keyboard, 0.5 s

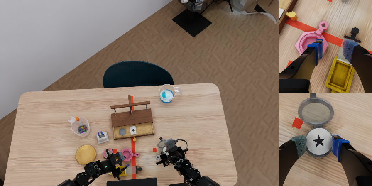R 126 1251 285, -24 81 54, 91 0 41, 41. L -82 1226 228, 70 62 35, 44 0 -90, 33. Camera 1299, -1 90 44, 100 1 0

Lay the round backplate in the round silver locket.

R> d2 f12 s2 x6
